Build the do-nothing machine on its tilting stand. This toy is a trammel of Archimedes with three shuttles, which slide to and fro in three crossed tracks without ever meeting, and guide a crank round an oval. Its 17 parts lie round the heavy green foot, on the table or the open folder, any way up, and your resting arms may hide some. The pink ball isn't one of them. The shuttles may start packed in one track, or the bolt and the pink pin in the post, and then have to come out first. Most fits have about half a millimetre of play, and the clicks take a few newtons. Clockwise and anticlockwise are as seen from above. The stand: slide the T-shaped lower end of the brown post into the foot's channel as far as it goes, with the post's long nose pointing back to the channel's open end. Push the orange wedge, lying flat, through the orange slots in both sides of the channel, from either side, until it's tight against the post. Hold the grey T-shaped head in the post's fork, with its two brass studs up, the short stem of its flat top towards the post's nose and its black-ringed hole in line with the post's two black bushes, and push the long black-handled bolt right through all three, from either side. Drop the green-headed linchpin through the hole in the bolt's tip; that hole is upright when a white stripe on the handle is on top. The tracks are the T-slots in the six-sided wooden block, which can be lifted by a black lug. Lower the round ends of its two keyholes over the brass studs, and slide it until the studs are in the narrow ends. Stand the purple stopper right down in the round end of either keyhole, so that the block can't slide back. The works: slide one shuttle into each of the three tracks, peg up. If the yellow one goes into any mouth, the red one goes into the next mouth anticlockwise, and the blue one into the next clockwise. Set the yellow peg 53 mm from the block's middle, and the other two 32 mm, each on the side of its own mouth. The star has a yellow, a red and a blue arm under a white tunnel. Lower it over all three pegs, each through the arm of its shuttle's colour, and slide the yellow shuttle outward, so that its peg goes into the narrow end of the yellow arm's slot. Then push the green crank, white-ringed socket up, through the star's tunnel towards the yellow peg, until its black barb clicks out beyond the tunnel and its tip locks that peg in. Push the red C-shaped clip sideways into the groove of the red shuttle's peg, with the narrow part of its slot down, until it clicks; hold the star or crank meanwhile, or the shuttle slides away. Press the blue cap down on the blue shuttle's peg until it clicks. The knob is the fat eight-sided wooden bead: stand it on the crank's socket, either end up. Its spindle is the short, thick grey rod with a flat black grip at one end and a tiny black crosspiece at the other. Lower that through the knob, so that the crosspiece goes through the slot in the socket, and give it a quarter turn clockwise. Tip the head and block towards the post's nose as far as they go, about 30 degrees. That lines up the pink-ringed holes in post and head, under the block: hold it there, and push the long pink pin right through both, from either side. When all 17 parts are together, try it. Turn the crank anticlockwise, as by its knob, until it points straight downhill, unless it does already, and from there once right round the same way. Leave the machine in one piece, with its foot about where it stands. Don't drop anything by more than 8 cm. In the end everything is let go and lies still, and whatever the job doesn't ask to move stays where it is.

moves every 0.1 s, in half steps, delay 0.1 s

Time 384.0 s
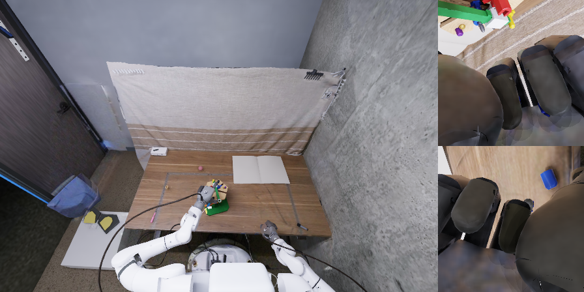C548 R589812340539590518535504406056e633733227 L498764383521589540497460592091e400736283

R506510494
R504506495
R503504496
hold
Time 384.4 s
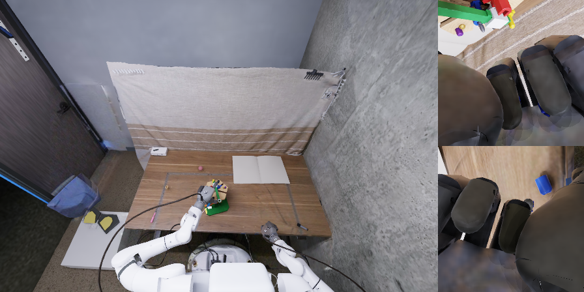C548 R590814339539591517535503406056e633733227 L498764383521589540497460592091e400736283

hold
hold
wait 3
R493514517500502500476
R487528534500502500476
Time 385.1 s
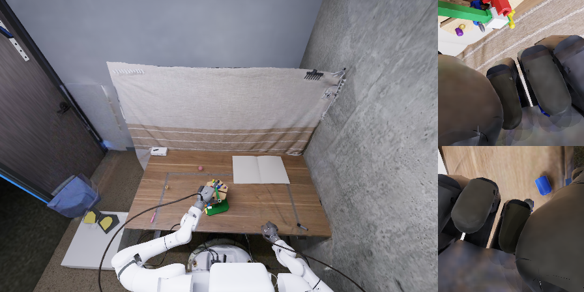C548 R590815340539591517533503406043e633735228 L498764383521589540497460592091e400736283

R483534545500500500491
R485530544
R490520532
R496520522
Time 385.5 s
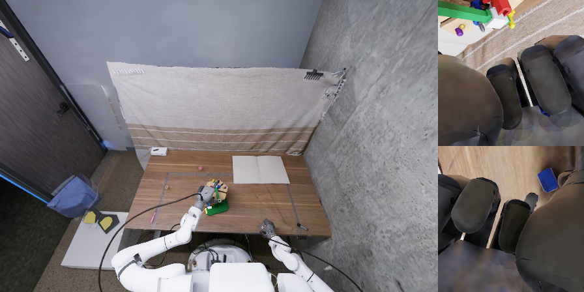C548 R588821346538591517533503406032e631741234 L498764383521589540497460592091e400736283

R501522515
R502522512
R499514507
R501510506
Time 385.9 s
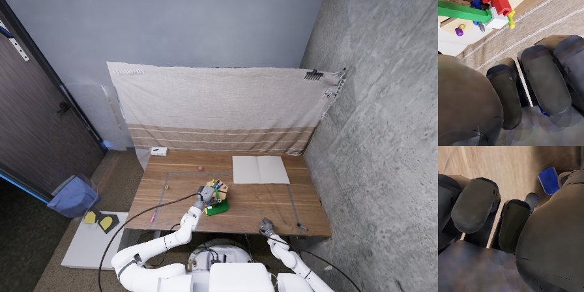C548 R588825349539591517533503406032e631744237 L498764383521589540497460592091e400736283

R502512504
R504514503
R503510501
R504510503
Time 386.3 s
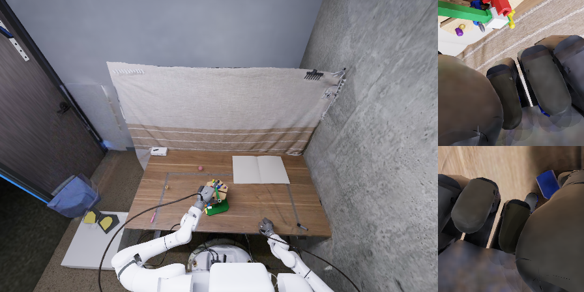C548 R589827349539591517533503406032e630745237 L498764383521589540497460592091e400736283

R504510503
R501506502
hold
hold
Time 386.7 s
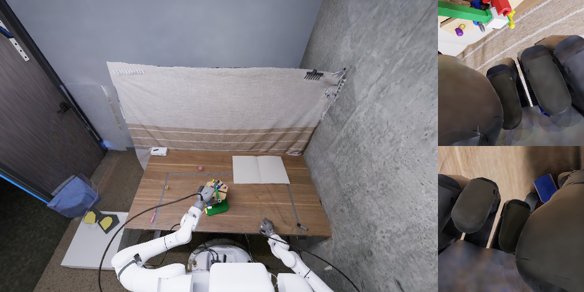C548 R589828350539591517533503406032e630745237 L498764383521589540497460592091e400736283

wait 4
R500500500500502500468
R500500500500502500468
R500500500500500500488
R500500500500500500488
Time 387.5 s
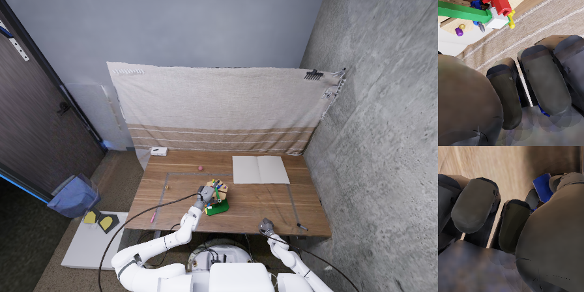C548 R589828350539591517533503406015e630745237 L498764383521589540497460592091e400736283

R500500500500500500488
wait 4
R500478500
R498454501
R489442513498500505490
R476446519498500513490
R464450535498500517490
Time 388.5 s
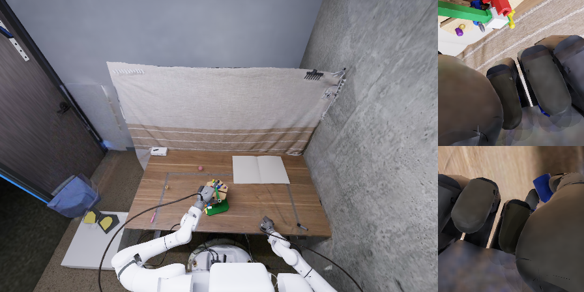C548 R586820350534593514532503405015e631744239 L498764383521589540497460592091e400736283

R455454542496500522490
R464462542497500520490
R467462545497502520490
R457462543494502523490
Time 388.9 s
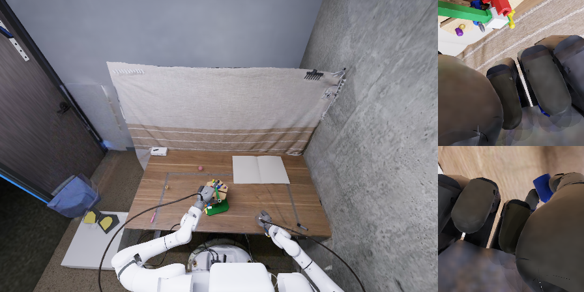C548 R577813356519598509531503405015e631746245 L498764383521589540497460592091e400736283

R457462543498500522490
R458464545498500522490
R453464543494502526490
R457466543494502523490
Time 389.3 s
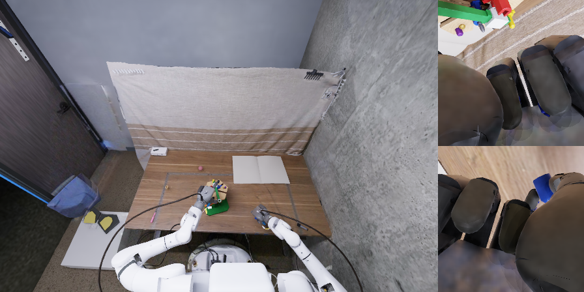C548 R567807363501600504530503405015e630750253 L498764383521589540497460592091e400736283

R458464545496502522490
R450464542495500525490
R455466540496500522490
R456466541494502523490
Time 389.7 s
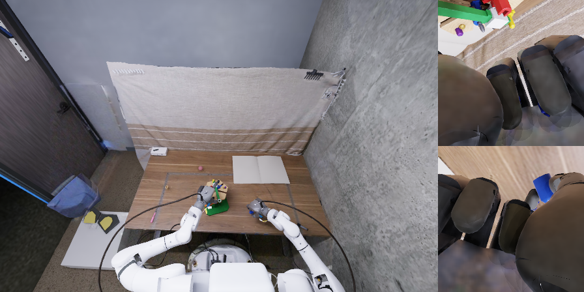C548 R558800370485599500529504405015e627753262 L498764383521589540497460592091e400736283

R450464542494502526490
R454466541494500523490
R453466539494500523490
R449466541494502526490
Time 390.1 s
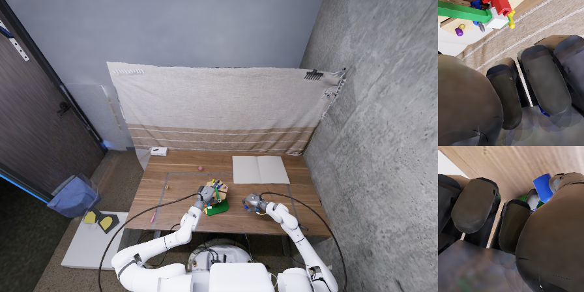C548 R549794376468595495528504404015e623757270 L498764383521589540497460592091e400736283

R452468537494502523490
R452468537494502523490
R446464540494500526490
R452468537494500523490
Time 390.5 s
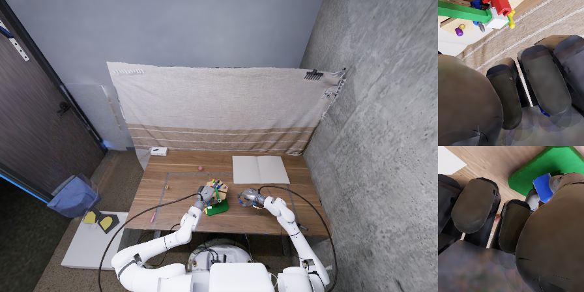C548 R539788383452587490526504404015e617760278 L498764383521589540497460591091e400736283

R451466540494500523490
R446464540492500527490
R449466536494500523490
R450466538494502523490
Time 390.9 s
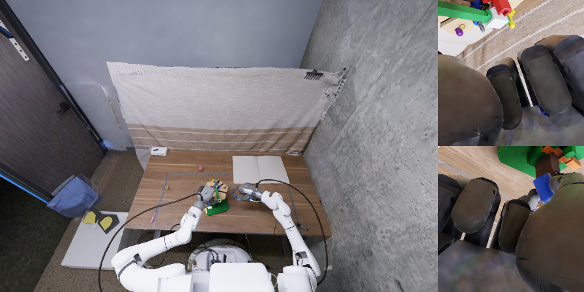C548 R530782390439578486526503403015e611761285 L498764383521589540497460591091e400736283

R444464539493502529490
R449468536494500526490
R448468534494500523490
R446464538494500526490
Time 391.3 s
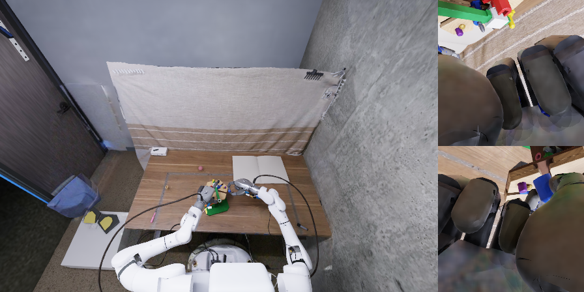C548 R521776396426565483524503403015e604762292 L498764383521589540497460591091e400736283

R448466534493500524490
R452470533493500522490
R455470531493500522490
R460474526495500521490
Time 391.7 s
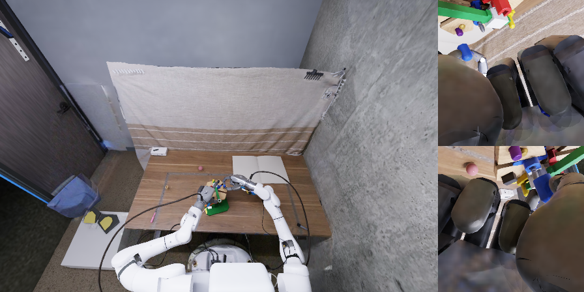C548 R511771403417552480524501403015e598762298 L498764383521589540497460591091e400736283

R469482519498500513490
R474492514497500511490
R476498515497500511490
R479502511498500510490
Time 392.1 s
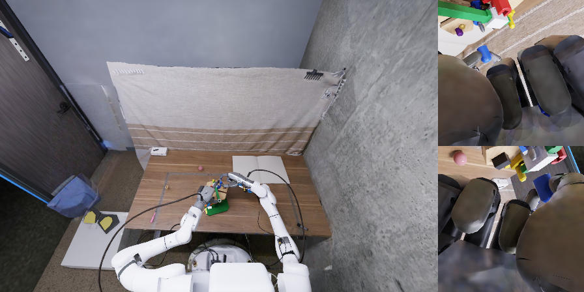C548 R507769406412544480523501403015e593762301 L498764383521589540497460591091e400736283

R488506507
R494510501
R496514502
R496516500
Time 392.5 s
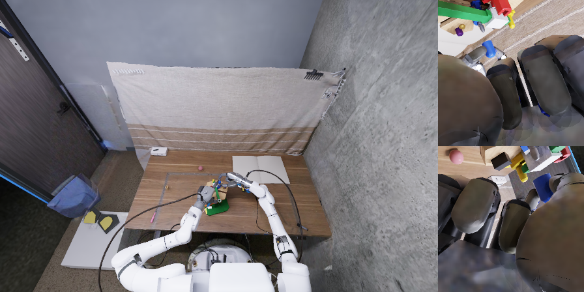C548 R505770407411542480523502403015e592762302 L498764383521589540497460591091e400736283

R496516500
R497510499
R497504499
hold
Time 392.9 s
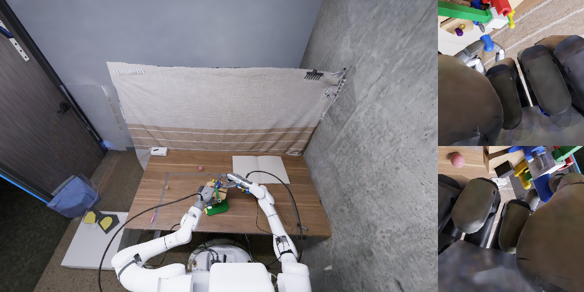C548 R505773407411542480523502403015e591762302 L498764383521589540497460591091e400736283

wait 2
R495504498497500499490
R493508495
R494506494
R498504496
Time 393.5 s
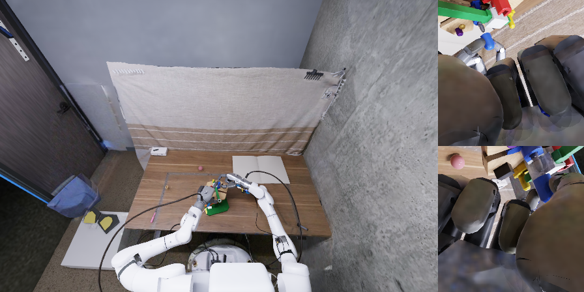C548 R504773407412542479523501403015e591762302 L498764383521589540497460591091e400736283

hold
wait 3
R500506500501500497490
R502510499
R502510499
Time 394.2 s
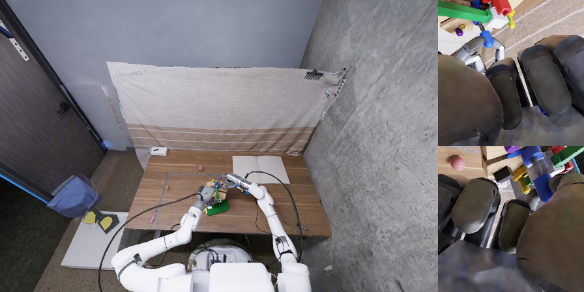C548 R504774406412543479523501403015e591762302 L498764383521589540497460591091e400736283

R503514501
R502516499
R502516499
R500510500
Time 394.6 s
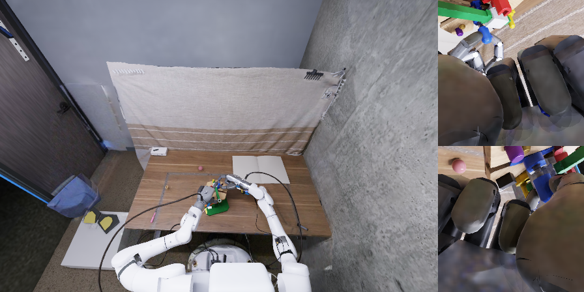C548 R504776407412543480523501403015e591762302 L498764383521589540497460591091e400736283

R500506500
hold
hold
R500508500
R500512500497500499490
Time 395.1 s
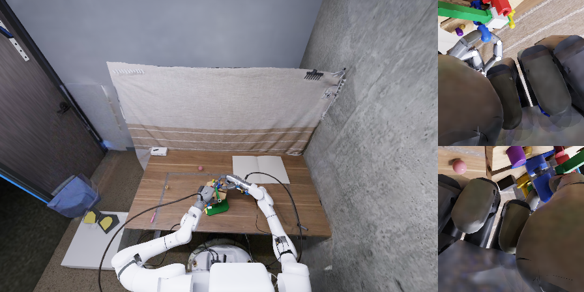C548 R505777407412543480523501403015e591762302 L498764383521589540497460591091e400736283

R501514497
R501510497
R502508495
R502508495
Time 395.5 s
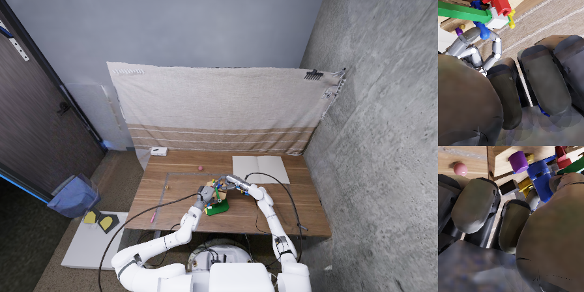C548 R505778406412543479523500403015e591762302 L498764383521589540497460591091e400736283

R502508495
R501506497
R500504500
hold
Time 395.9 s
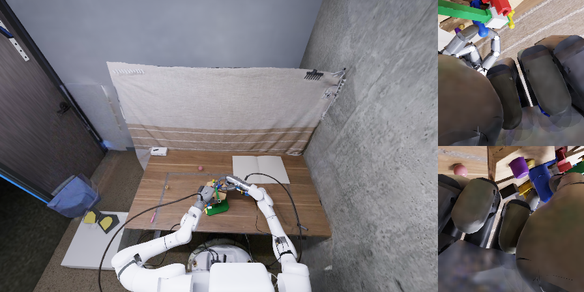C548 R505779406412543479523500403015e591763301 L498764383521589540497460591091e400736283

R499502503
R499502503
R501502502
R504502500
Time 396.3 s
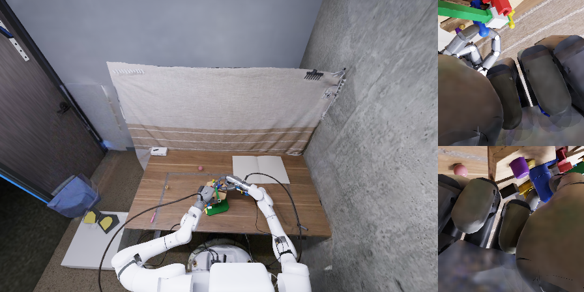C548 R504779406412543479523500403015e591763302 L498764383521589540497460591091e400736283

R504502498
R504502498
R504504498
R504506498
R504506498
R502506499
R502506499
R502506499
R502504499
R502504499
R502504499
R502504499
R502504499
R502504499
R502504499
R502504499
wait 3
R500504500499500498516
R500504500499500498516
R500504500500500500512
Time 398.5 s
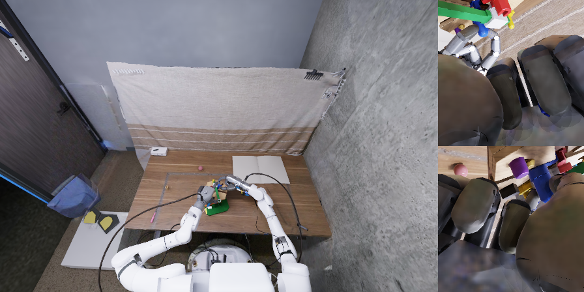C548 R505781406413544479523499403025e591763301 L498764383521589540497460591091e400736283

R496488502
R496488502
R496490502
R496490502
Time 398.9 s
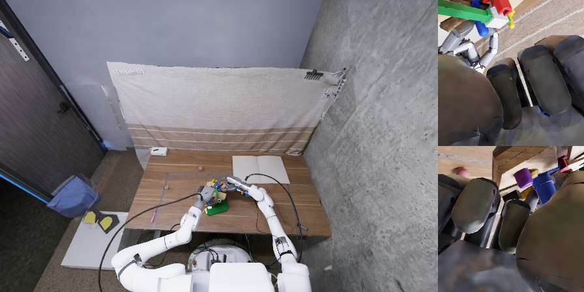C548 R505781406412543479523499403027e591763301 L498764383521589540497460591091e400736283

R496492502
R498494501
hold
hold
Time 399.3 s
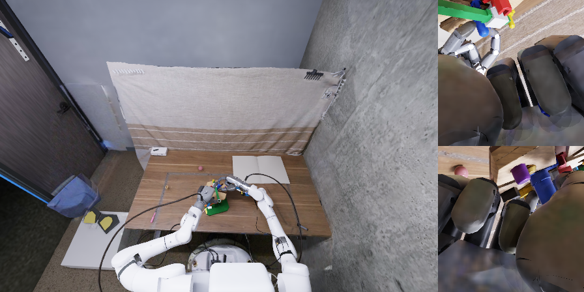C548 R505780406412543479523500403027e591763301 L498764383521589540497460591091e399735282

hold
hold
R511482503 L474514507498494496465
R519464506 L449526516497488495465
R519470506 L449526516498488496486
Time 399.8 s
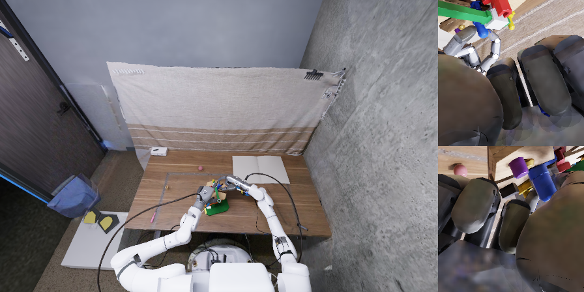C548 R506777406412542479523500403027e591763301 L494767384523589540493461592055e399734281

R519476501503500496540 L448524514498488496500
R518478495503500494540 L440528516497488495500
R520476494504500495540 L431532519495486496500
R518484483510498493530 L431530519497486495500
